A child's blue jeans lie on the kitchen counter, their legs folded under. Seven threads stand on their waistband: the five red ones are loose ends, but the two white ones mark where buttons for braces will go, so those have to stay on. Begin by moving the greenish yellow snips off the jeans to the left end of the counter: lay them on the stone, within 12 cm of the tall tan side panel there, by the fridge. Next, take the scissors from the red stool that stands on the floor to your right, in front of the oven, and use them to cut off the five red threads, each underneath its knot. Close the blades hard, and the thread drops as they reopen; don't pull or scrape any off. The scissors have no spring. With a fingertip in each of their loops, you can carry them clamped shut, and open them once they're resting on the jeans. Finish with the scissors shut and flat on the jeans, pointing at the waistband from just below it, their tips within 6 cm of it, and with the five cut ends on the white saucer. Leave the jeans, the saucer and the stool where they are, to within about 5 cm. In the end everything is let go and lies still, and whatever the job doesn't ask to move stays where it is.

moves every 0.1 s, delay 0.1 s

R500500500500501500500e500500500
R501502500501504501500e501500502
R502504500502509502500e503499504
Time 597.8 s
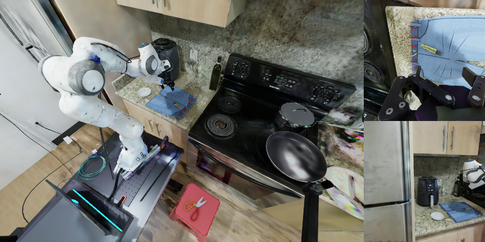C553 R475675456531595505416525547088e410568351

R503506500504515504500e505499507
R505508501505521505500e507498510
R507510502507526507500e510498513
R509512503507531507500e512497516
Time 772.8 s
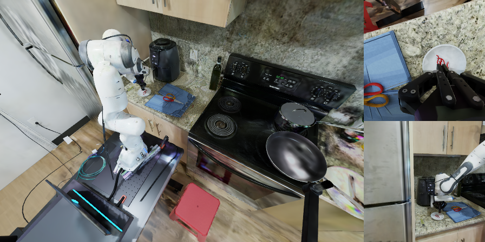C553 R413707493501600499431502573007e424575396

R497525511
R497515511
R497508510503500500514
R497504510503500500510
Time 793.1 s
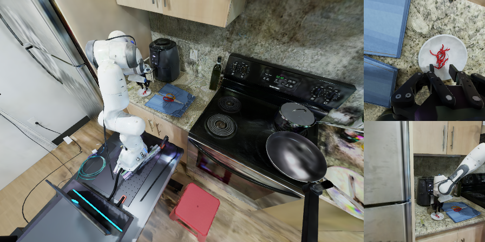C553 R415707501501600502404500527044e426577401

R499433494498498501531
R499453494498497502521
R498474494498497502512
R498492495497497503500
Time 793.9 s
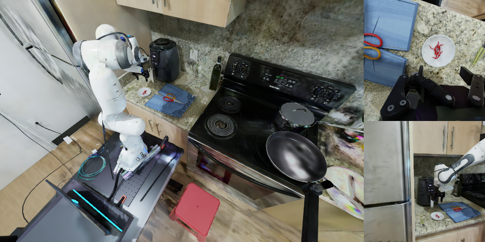C553 R415687500502600502404501527080e422572390

R498502500
R498501502
R498501502
R499500502
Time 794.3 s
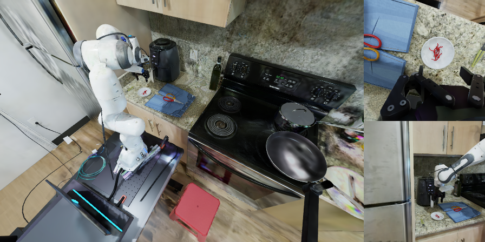C553 R415688499500600500403500526080e422572390

R500499502
R500499502
hold
hold
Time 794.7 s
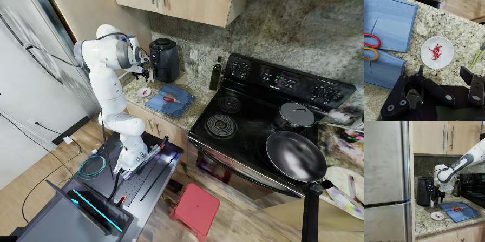C553 R415688499500600500403499526080e423572390

hold
hold
hold
hold
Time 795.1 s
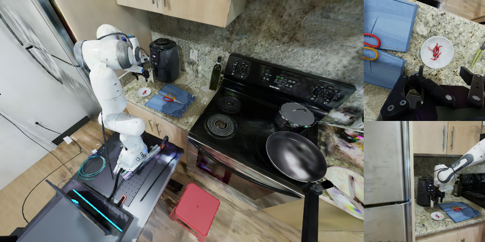C553 R415688500499600500403499526080e423572391

hold
hold
hold
hold
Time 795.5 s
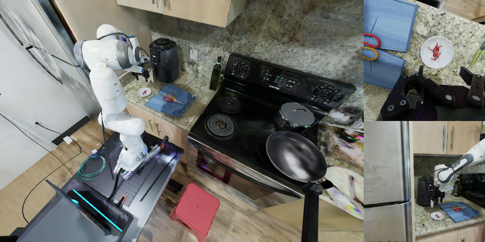C553 R415688500499600500403499526080e423572391

hold
hold
hold
hold
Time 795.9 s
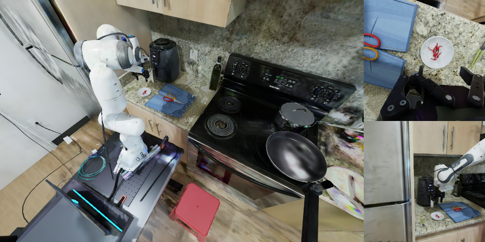C553 R415688500499600500403499526080e423572391

done
